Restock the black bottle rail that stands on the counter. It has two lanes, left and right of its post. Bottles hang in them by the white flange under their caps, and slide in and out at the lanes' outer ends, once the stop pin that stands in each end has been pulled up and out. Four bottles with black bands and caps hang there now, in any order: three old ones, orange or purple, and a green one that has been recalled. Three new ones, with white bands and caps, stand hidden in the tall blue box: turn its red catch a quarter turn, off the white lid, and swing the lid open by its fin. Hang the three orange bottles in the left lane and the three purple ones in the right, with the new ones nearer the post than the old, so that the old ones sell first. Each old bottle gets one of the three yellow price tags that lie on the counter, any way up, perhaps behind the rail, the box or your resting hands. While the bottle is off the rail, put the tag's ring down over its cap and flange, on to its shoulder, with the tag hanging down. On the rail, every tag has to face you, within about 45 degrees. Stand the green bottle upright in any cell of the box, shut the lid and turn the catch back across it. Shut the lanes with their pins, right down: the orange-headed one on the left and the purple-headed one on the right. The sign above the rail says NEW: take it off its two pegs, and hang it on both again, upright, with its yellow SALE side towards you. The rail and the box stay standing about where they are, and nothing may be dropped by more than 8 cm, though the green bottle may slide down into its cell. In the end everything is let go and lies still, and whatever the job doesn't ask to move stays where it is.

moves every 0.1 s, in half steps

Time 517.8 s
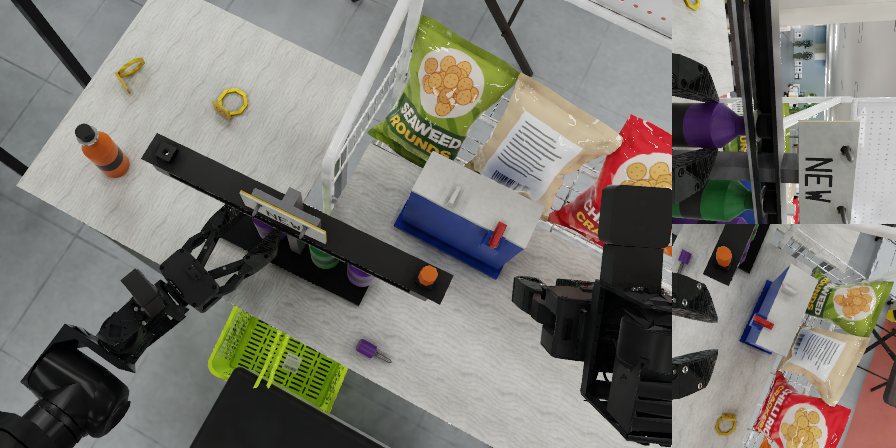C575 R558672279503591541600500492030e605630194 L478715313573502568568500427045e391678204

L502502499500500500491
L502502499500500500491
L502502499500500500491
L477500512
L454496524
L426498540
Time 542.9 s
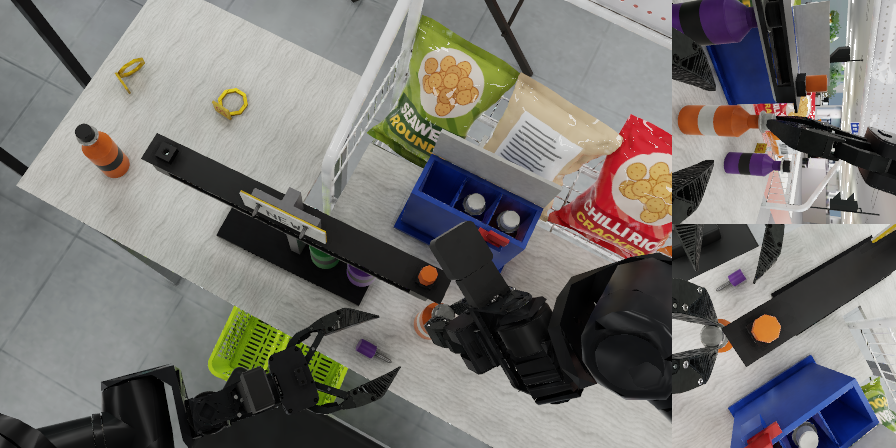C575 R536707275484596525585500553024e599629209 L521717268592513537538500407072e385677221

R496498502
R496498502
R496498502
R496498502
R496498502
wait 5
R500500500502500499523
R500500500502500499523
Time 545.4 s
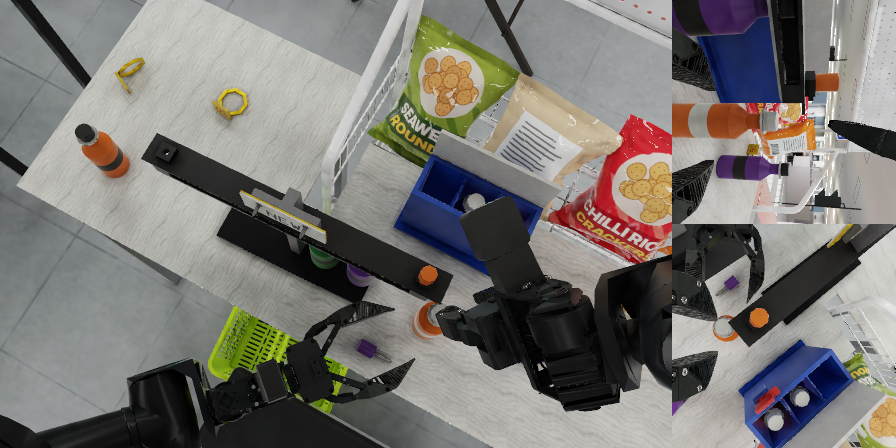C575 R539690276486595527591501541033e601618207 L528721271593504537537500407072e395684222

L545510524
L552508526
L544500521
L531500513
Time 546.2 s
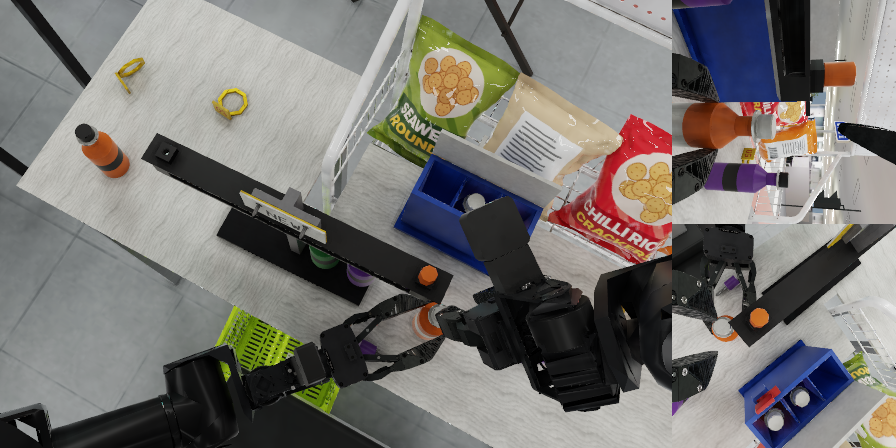C575 R539690276487595527591501541033e601618207 L538722276593504537537500407045e404688224

L498502501500500500491
L498502501500500500491
L500502500500500500491
L498480496
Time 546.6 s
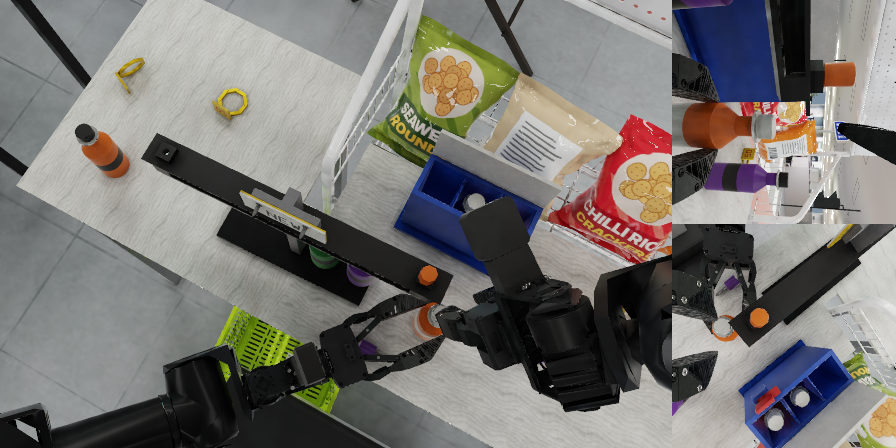C575 R539690276487595527591501541033e601618207 L538722276593504537537500407046e404688224

L497458493500498500490
L492448475501494497490
L488454462501492497490
L453464457499492498490
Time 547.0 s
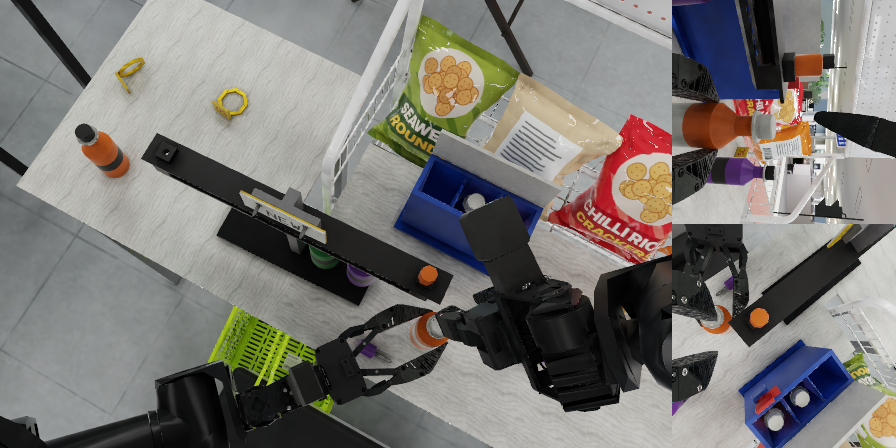C575 R539690276487595527591501541033e601618207 L535715271591505541541500409046e398685220

L424460465501490497490
L392466492502488499490e417442468
L377466511500490500490e412430481
L369474534500492500490
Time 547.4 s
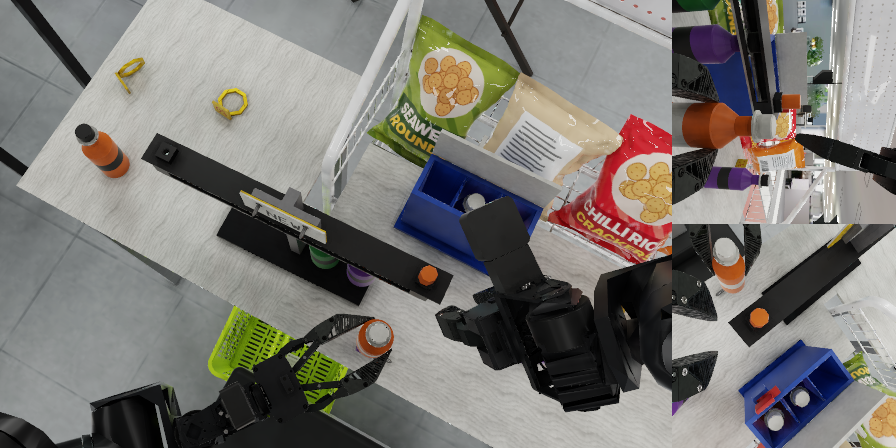C575 R539690276487595527591501541033e601618207 L513709270588504548548500412046e382673216

L372474541502494499490
L374480551503494501490
L377484552500494500490e444426517
L377490559500494500490e455434512
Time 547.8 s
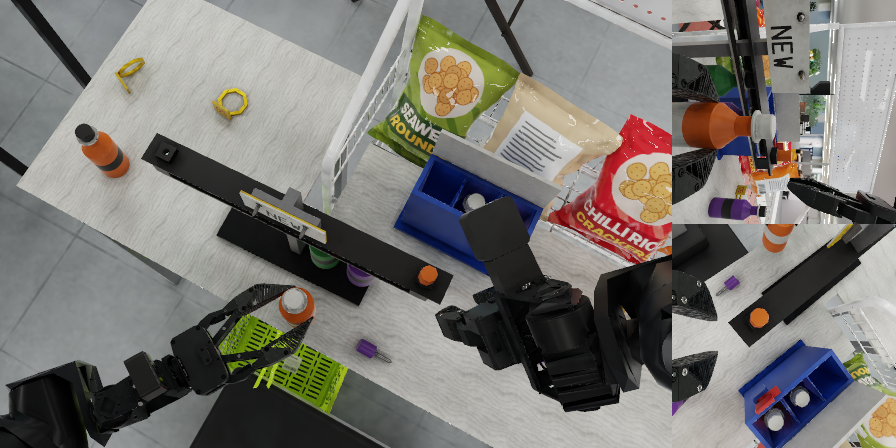C575 R539690276487595527591501541033e601618207 L487705280586504552552499414046e368658221

L377496563501494502490
L379498569503494501490
L384500569503494501490
L387508572501494502490
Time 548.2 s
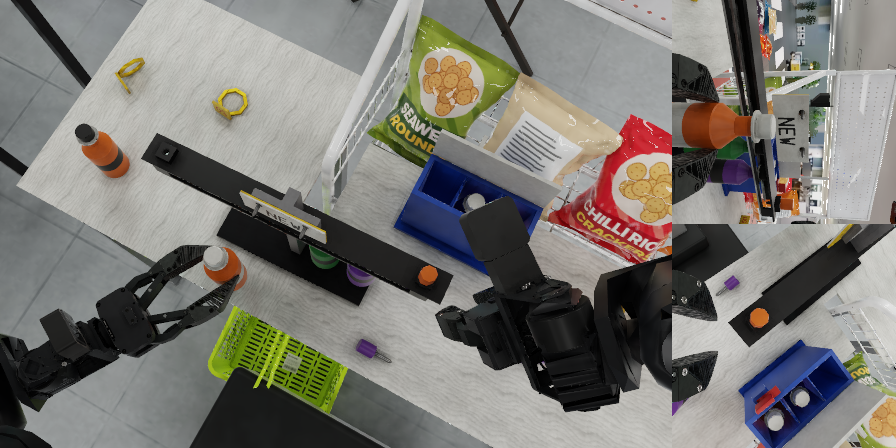C575 R539690276487595527591501541033e601618207 L463705294583504556556499417046e363648226

L389508576501494502490e494484507
L393514580501492502490e499500498
L393514585503488501490
L404518586504490500490
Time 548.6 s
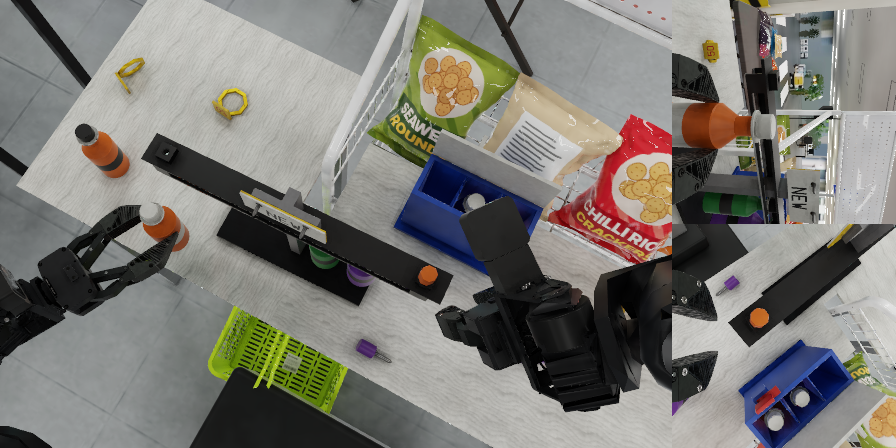C575 R539690276487595527591501541033e601618207 L440710310580505560560499420046e363648228

L413522587504490498490
L440522578502490499490
L463522570502490499490
L506510565504494498490e525544509
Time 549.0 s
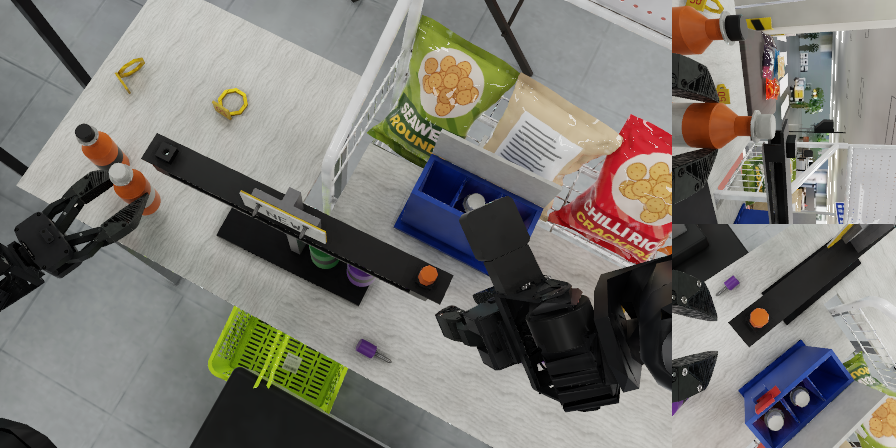C575 R539690276487595527591501541033e601618207 L429716325576506565565500424046e367655231

L536502565e525540513
L540488553
L532486539
L518494516
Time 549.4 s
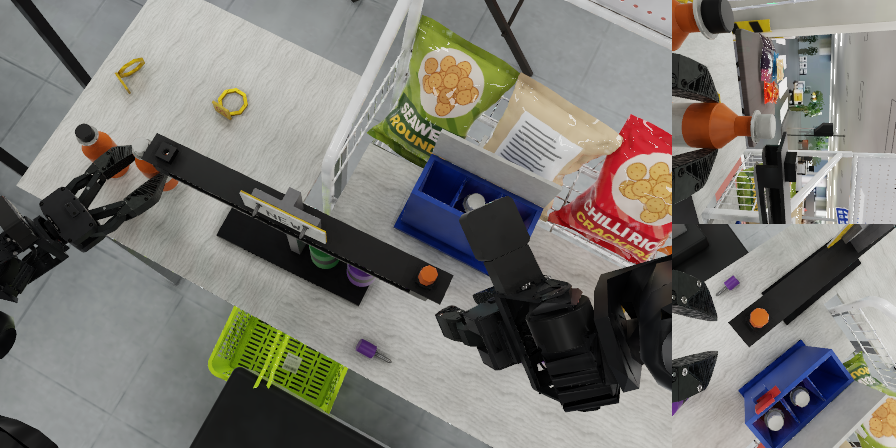C575 R539690276487595527591501541033e601618207 L436716335575505566566500425046e370660234

L509492505
L504494500
L502494499
L503494501
L503494501
L502494499
L502496499
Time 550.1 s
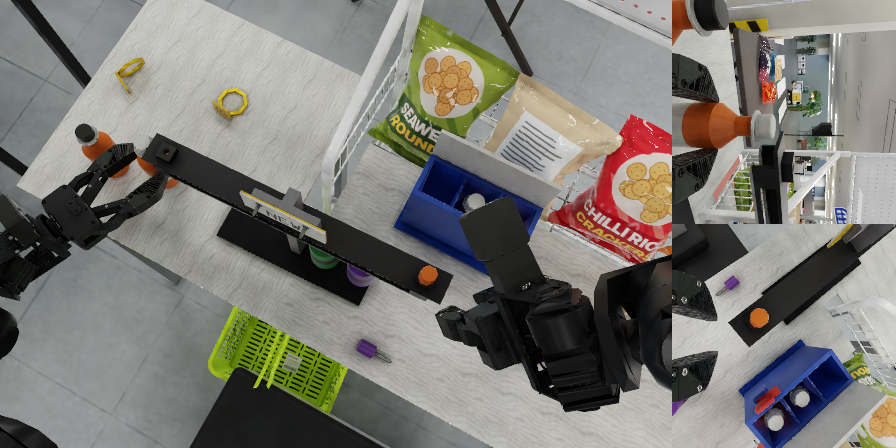C575 R539690276487595527591501541033e601618207 L436715335575504566566500425046e370661234

hold
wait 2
L504498498
L508498494
L509500492497500499490
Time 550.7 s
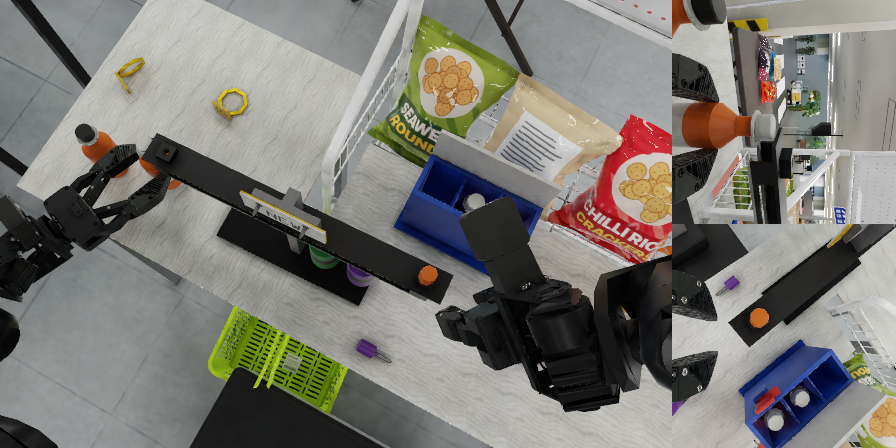C575 R539690276487595527591501541033e601618207 L438715334575504566566500425046e370661234

L508500492
L505502496
L506502498
L509502496
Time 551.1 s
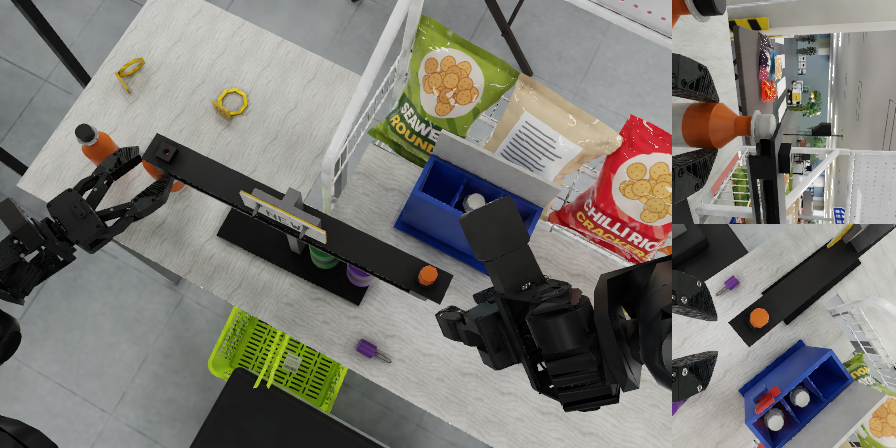C575 R539690276487595527591501541033e601618207 L439715333575504566566499425046e370660234

L512502493
L512502493
L510502493
L510502493
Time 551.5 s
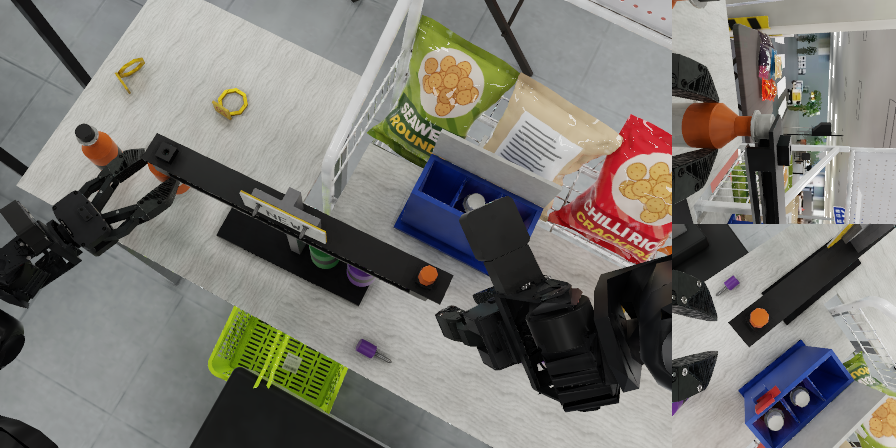C575 R539690276487595527591501541033e601618207 L441715332575504566566499425045e370660233

L508502494
L508502494
L510504493
L512502493
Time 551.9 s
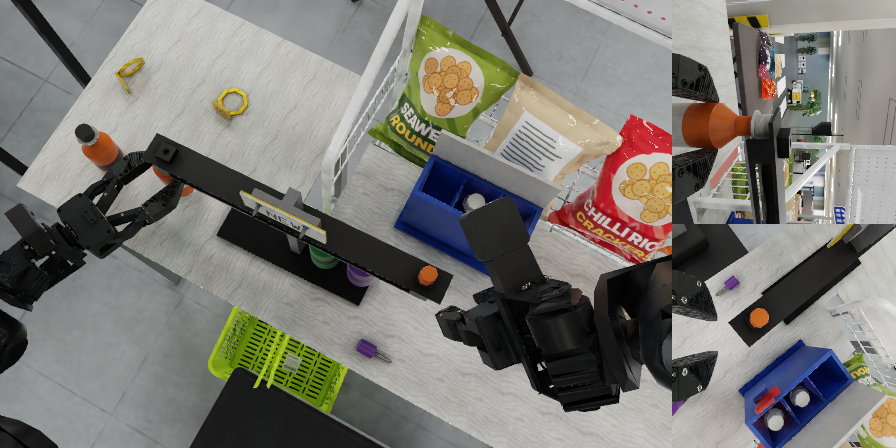C575 R539690276487595527591501541033e601618207 L443715331575504566566499425045e370660233

L512502493
L510502493
L509502492
L508502494
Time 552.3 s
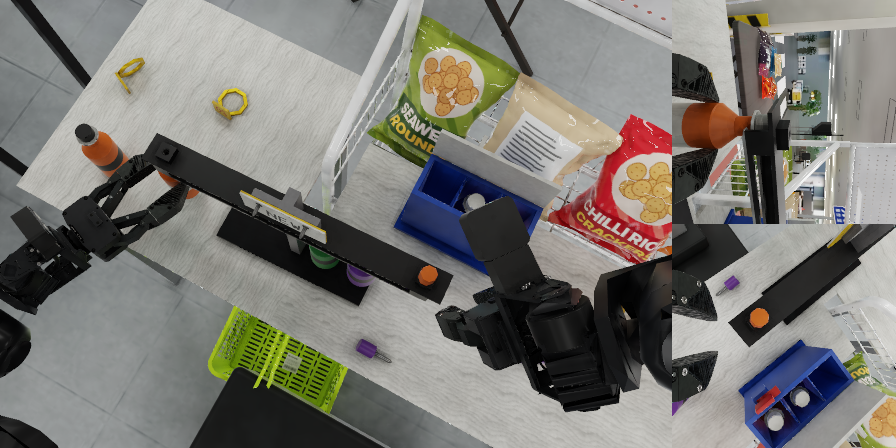C575 R539690276487595527591501541033e601618207 L445715330575504566566499425045e370660233

L505502496
hold
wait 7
L521502489
L544502477
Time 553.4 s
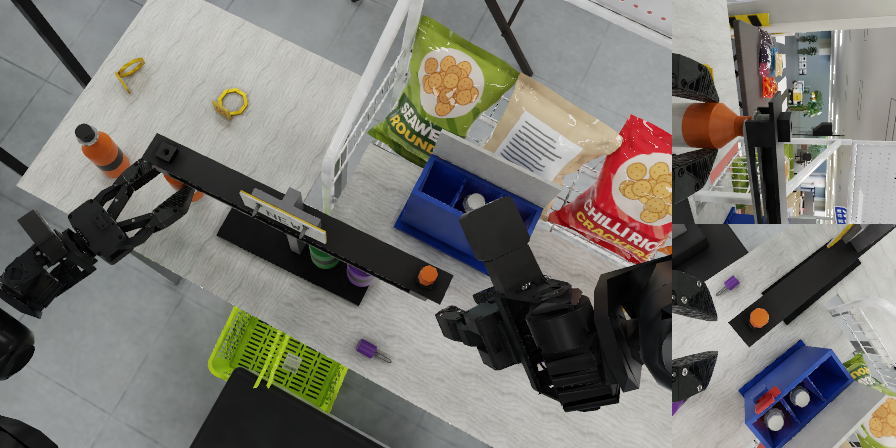C575 R539690276487595527591501541033e601618207 L448715329575504566566500425045e370661232

L564500466
L569500464
L573498462
L573498462e519526472
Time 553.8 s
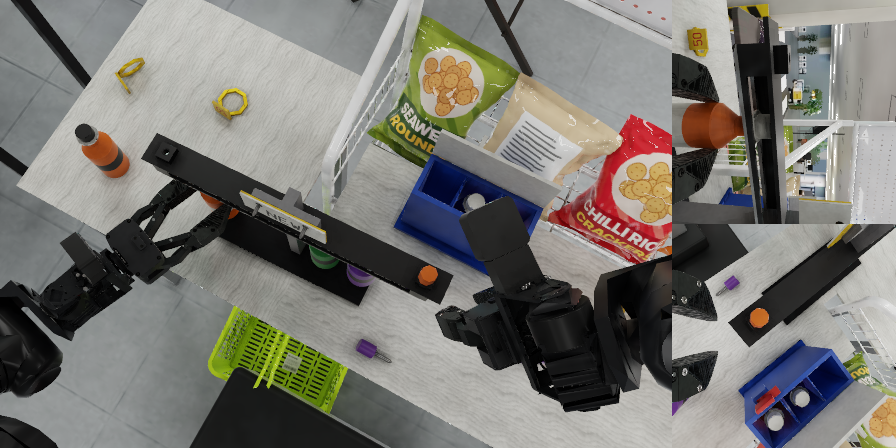C575 R539690276487595527591501541033e601618207 L462715321575504566566500425045e372663229

L575500462e522530469
L571498463
L555500472
L541500478
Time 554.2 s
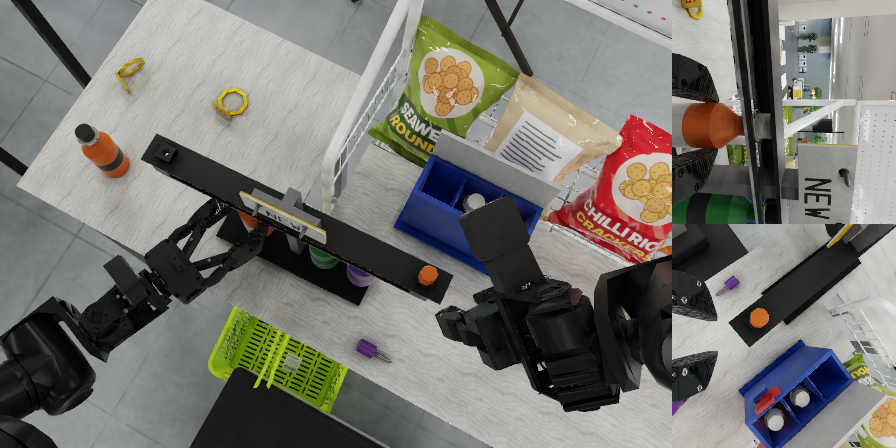C575 R539690276487595527591501541033e601618207 L475715315575504566566499425045e375668225

L521500489
L509500496
hold
hold
hold
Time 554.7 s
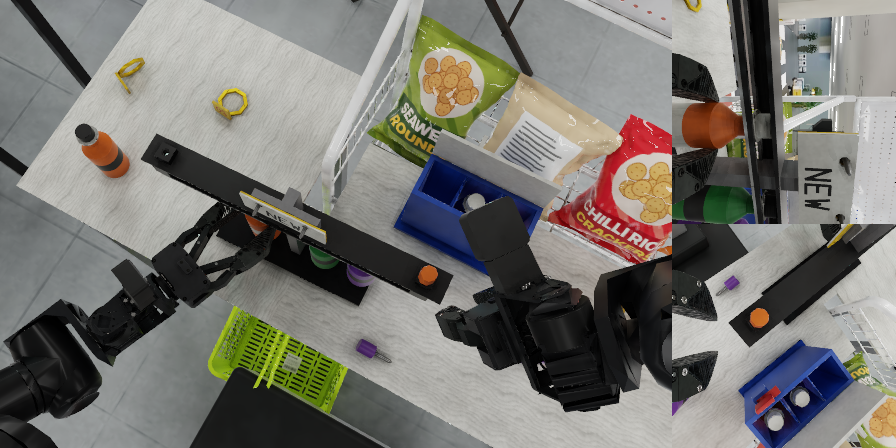C575 R539690276487595527591501541033e601618207 L476715314575504566566499425045e376668224

L502500499500500500514
L500500500500500500514
R515498520503506503500 L480500484500500500511
R528496540507510506500 L463500468500500500505
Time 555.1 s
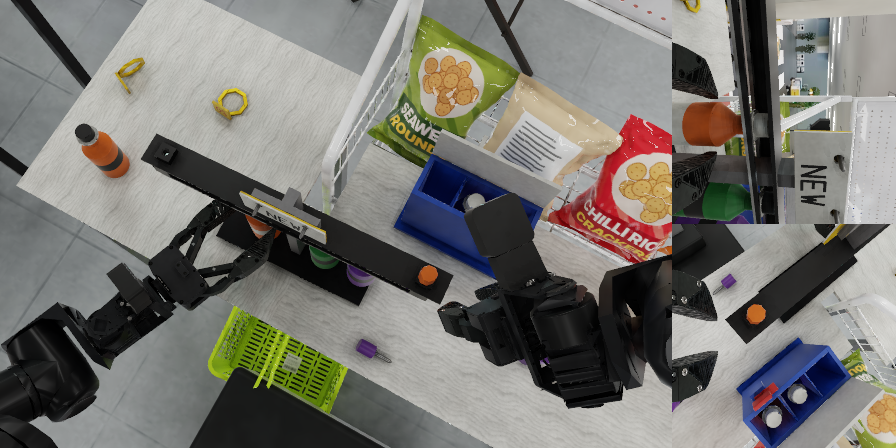C575 R540689278486595529592502540033e601618207 L474714312575503566566499425057e375667223

R552490571505522507500 L461506449500502500500
R565486592502530506500 L472504438
R572492602497534499500 L498508418495506498516
R571498600491534495500 L523504401491510493516
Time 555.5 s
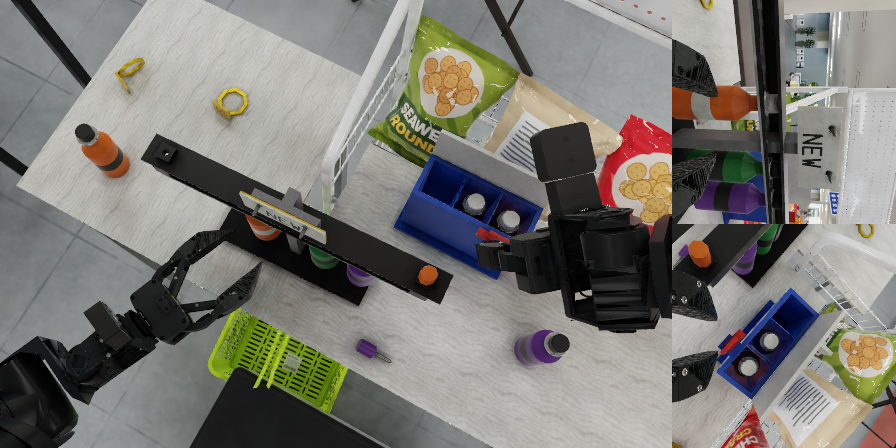C575 R553688297491595531598503520033e597617213 L472714298578502563563497422064e373664217

R556526576484526494500 L564506405491512493512e515508453
R543546556479520492500 L590510420490512498505e529524455
R523550529482510494500 L609504440494512502500
R510540513490504496500 L618504450498512505500
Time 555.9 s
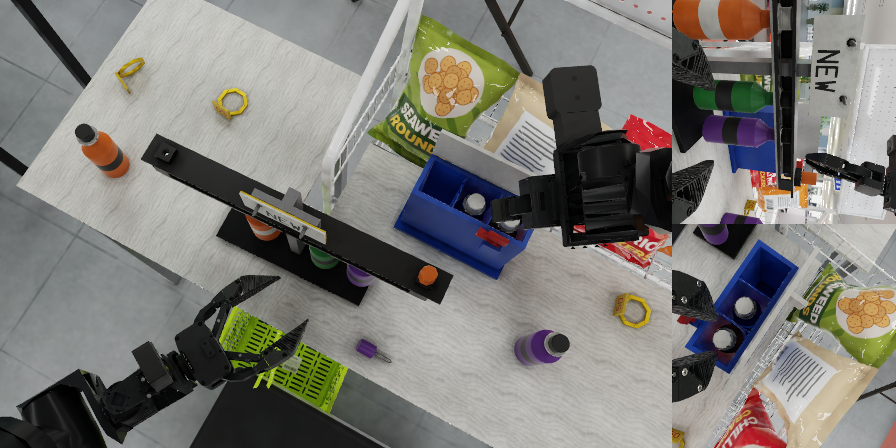C575 R560695307498598521600500508033e587616226 L491717282583506555555493417073e377668210

R507524501495502498500 L604502454502510504500
R499512498 L588502452504510505500
L560504462502508506500e528520479
L537500474501506502500e521512478
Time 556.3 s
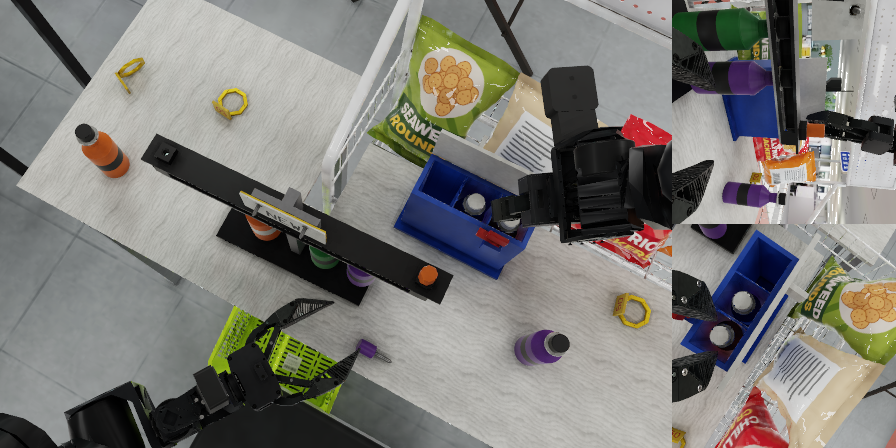C575 R560697307498598520600500508033e586616228 L507717273587508549550497413073e384673208

L514502487
Re500490500 L501504497
Re500490500
hold
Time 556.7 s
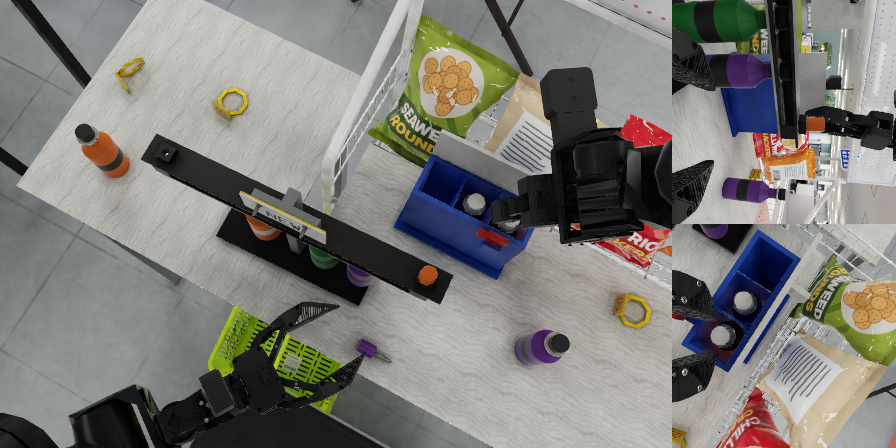C575 R560697307498598519600500508033e586616228 L508717272587508549549497413073e385674206

hold
hold
hold
hold
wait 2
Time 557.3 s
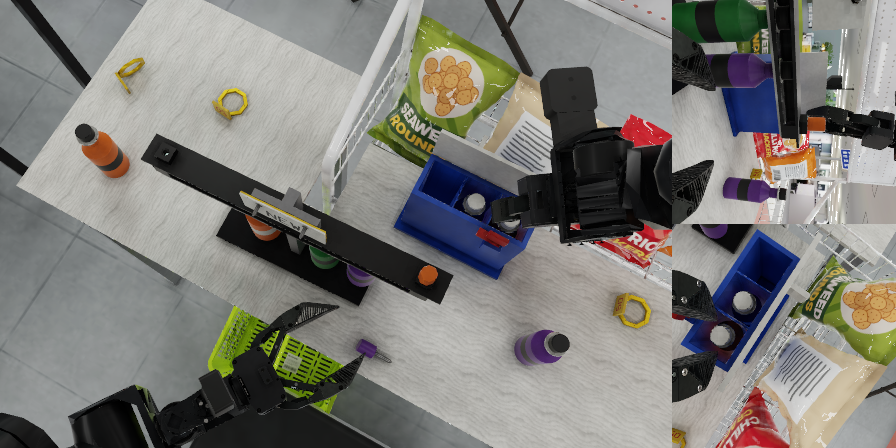C575 R560697307498598519600500508033e586616228 L508718272587508549549497413073e385674206

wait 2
R499520498
R499540498
R499546494
R500538496
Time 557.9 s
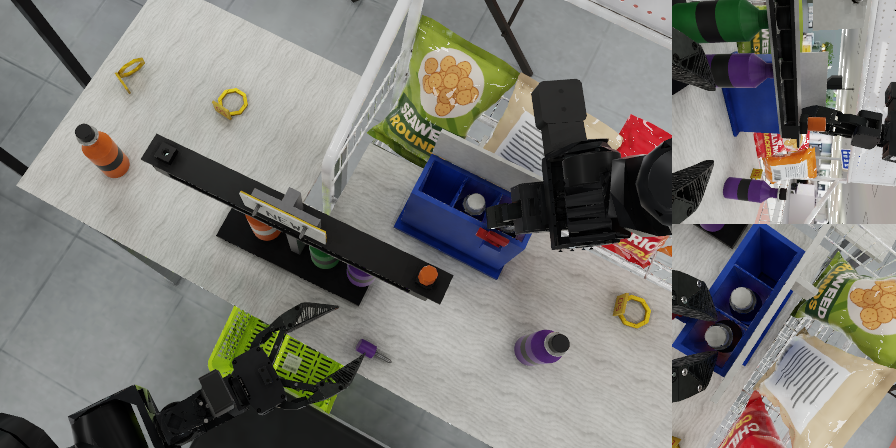C575 R560704307499598520600500508033e586618228 L508718272587508549549497413073e385674206

R501524497500500500492
R502514499500500500492
R503510497500500500479
R503506497498502501482
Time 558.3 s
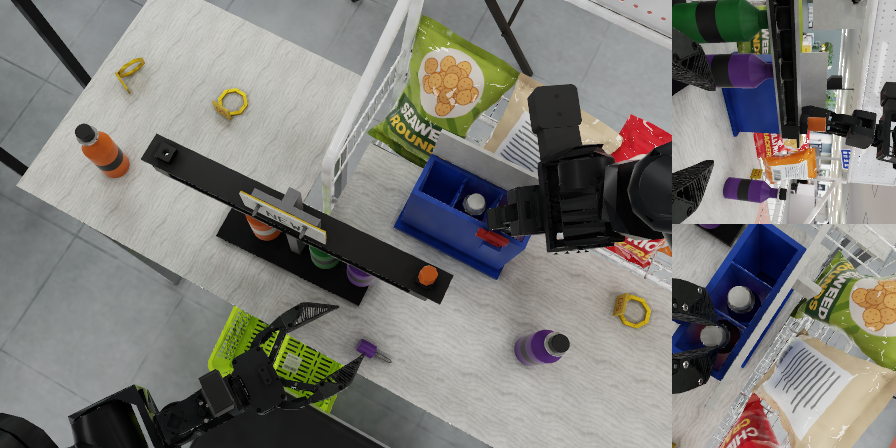C575 R560706307498598520600500508024e586620228 L508718272587508549549497413073e385674206

R503504497497502499487
R503504497499500498487
R505504496499500498487
R503504497
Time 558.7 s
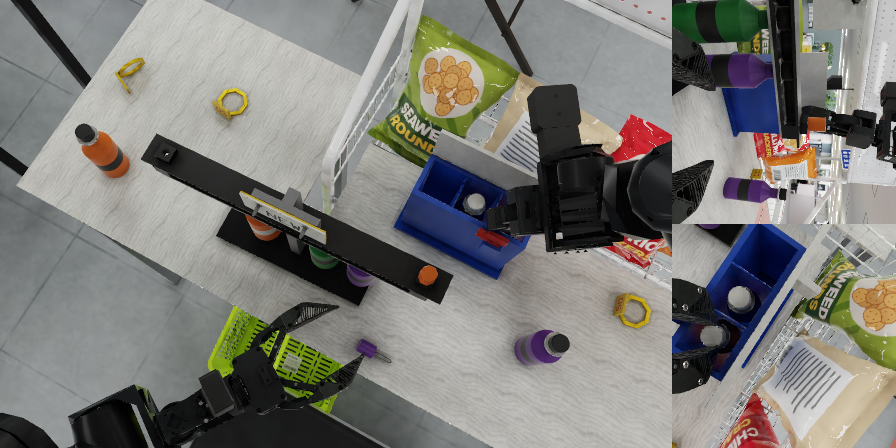C575 R560706307498598520600500508024e586620228 L508718272587508549549497413073e385674206

R504504498
R504504498
R503504497
R503504497
R504482498
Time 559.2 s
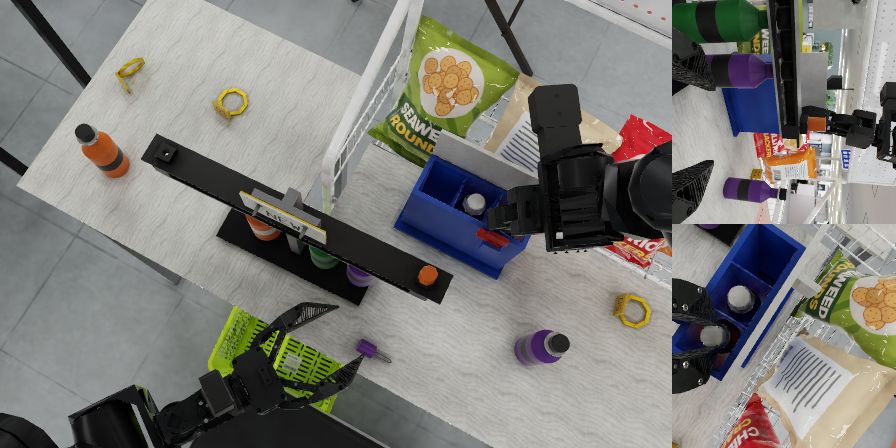C575 R560706307499598520600500508024e586619228 L508718272587508549549497413073e385674206

R504462498
R503442503
R501432506
R501430508
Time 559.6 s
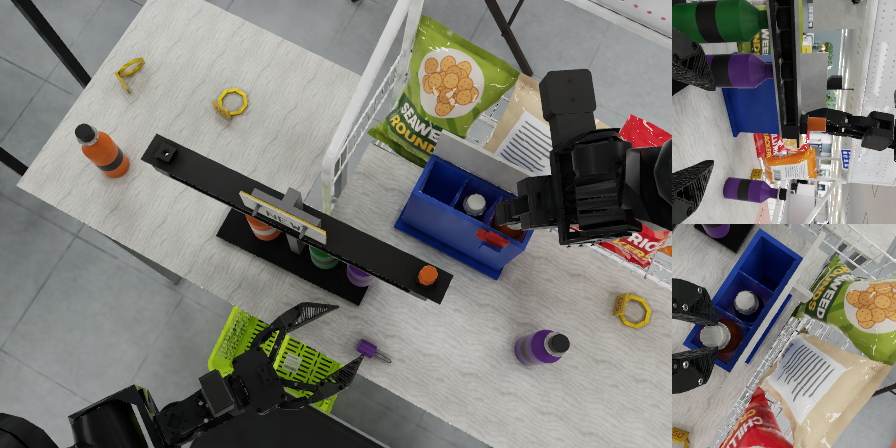C575 R560696306499598518600500508024e585614228 L508718272587508549549497413073e385674206

R501430508
R499430507
R499430507
R499430507
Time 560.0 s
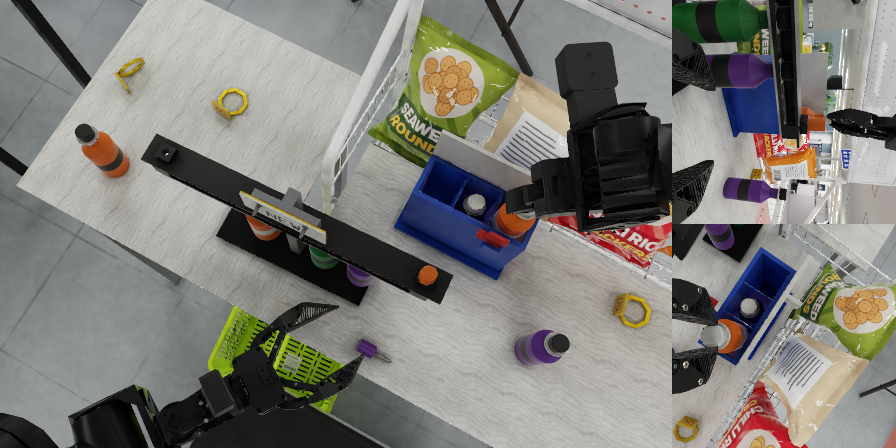C575 R560684306499598518600500508024e584607228 L508718272587508549549497413073e385674206

R499428507e488446498
R499428507e486442497
R501428506
R499424503
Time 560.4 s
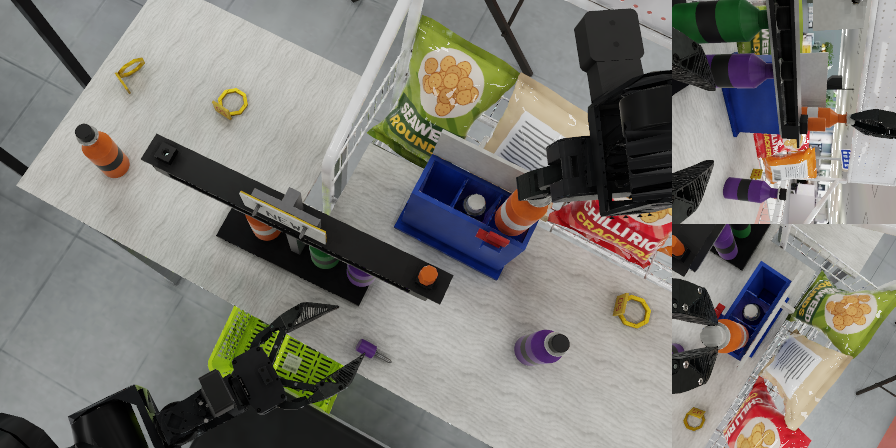C575 R560671306499598518600500508024e582598227 L508718272587508549549497413073e385674206

R497420497503498501490
R486424473503490501490
R476430449502484499490
R467460423502478499490e533446434
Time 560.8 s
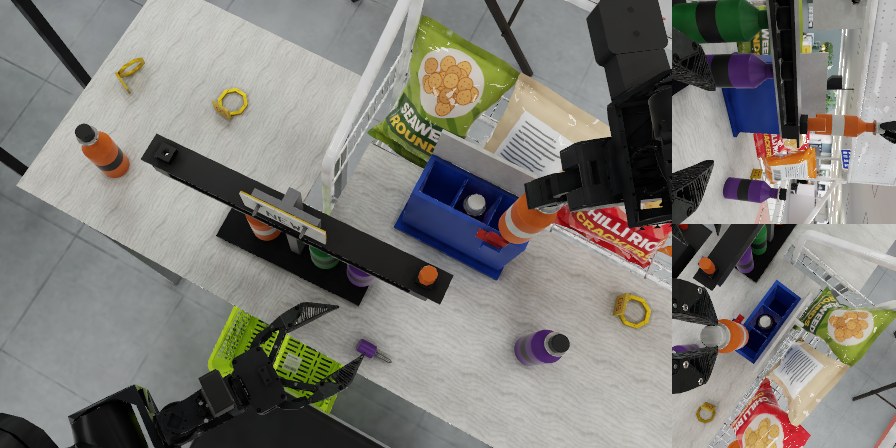C575 R557659298497598518599501516024e584590222 L508718272587508549549497413073e385674206

R462486410504474498490e542458426
R465536408502472499490
R461572414501470502490
R466604430501472502490
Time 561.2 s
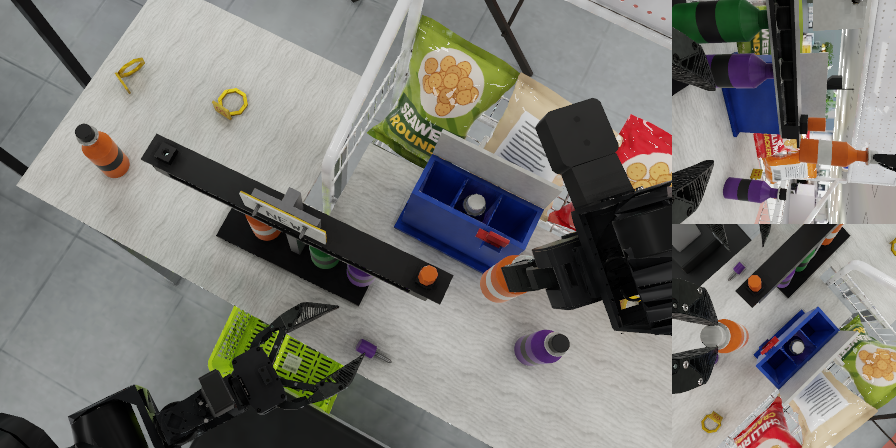C575 R552669281495598518594499534024e593592211 L508718272587508549549497413073e385674206

R468614446501474502490
R477618462499476503490
R483616475500478504490
R493594490502484504490e510558498
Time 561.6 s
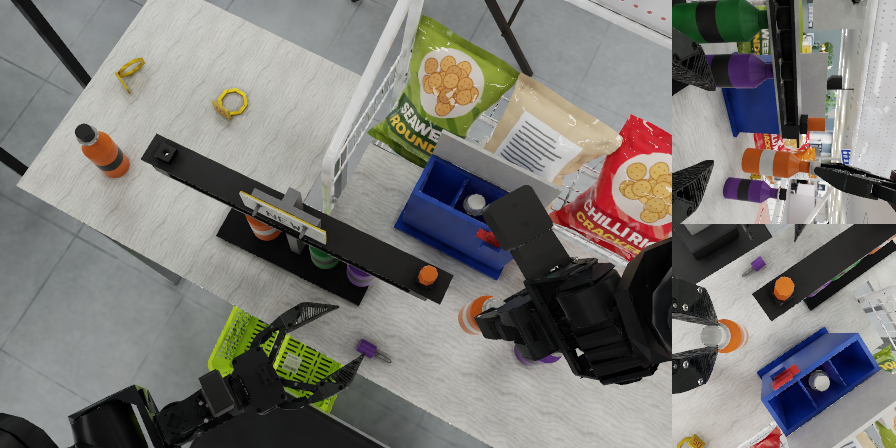C575 R550694274491598517587499549024e599609209 L508718272587508549549497413073e385674206

R497574499501488502490e504536500
R501550506501494502490
R496540502
R494530507
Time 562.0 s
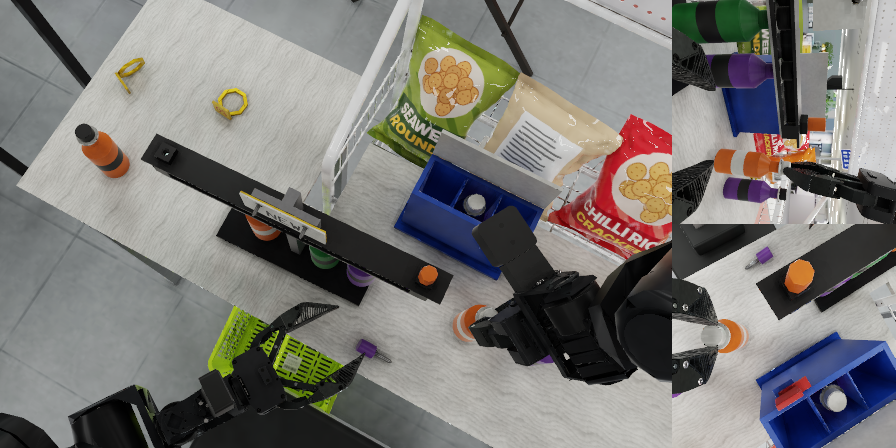C575 R550705274490598516585500552024e600615209 L508718272587508549549497413073e385674206

R494524507
R493512505
R493500505
R494498502
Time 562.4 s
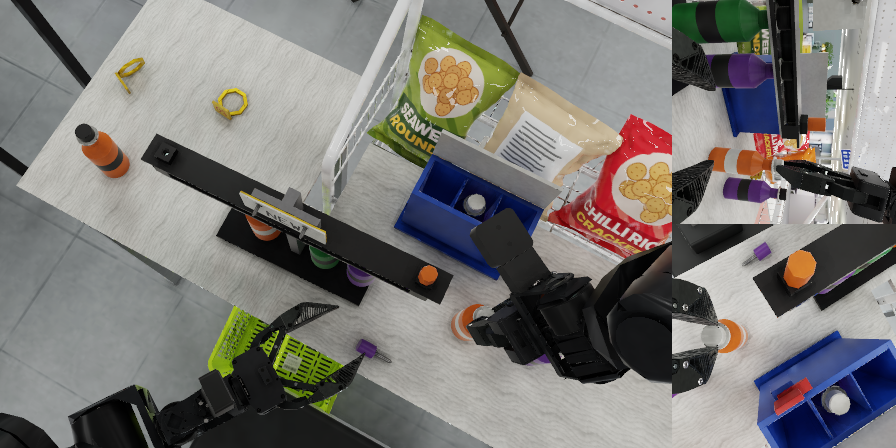C575 R550708274490598516585500552024e600617209 L508718272587508549549497413073e385674206

R494498502
R494498502
R494498502
R496498502
R496498502
R496498502
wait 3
R500498500500498500523
R501498502502498499523
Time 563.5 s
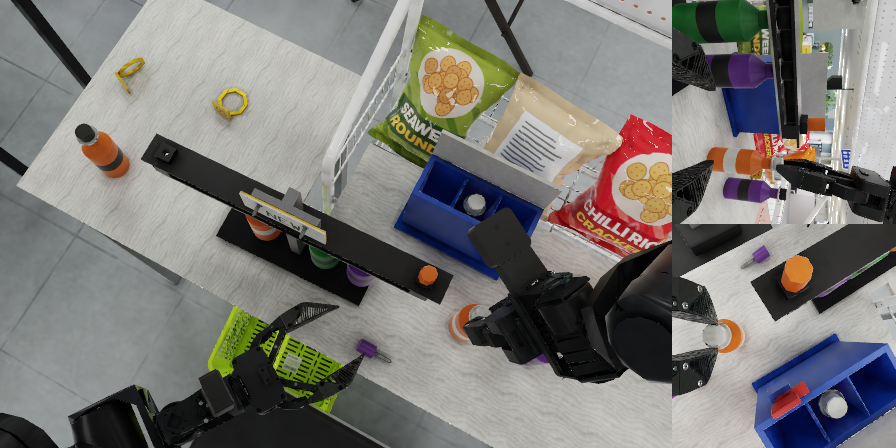C575 R549708274489598517585501553032e600617209 L508718272587508549549497413073e385674207

R504474500501500497519 L523502488503506501500
R504452498499500498508 L547502478504512500500
R510442502512498508500 L587494474505524496500
R510444504523498518500 L616492477505532496500
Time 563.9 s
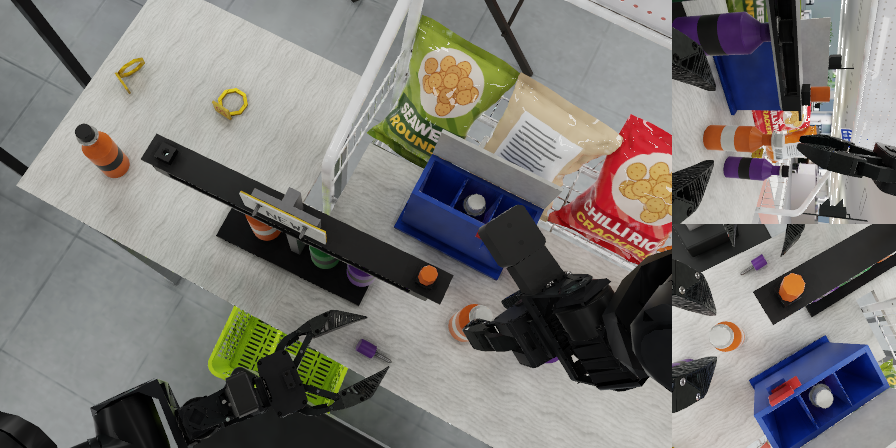C575 R550699274485596521584501554045e602615202 L521719267592508537538499407073e390679210

R526452495539502529517e552518345 L616494501505530496500
R533456490552504536517e541530291 L603502517505526496500
R562476476548516525513 L570510522503518497500e562536539
R574494469538526518505 L546508517501510497500e548522525
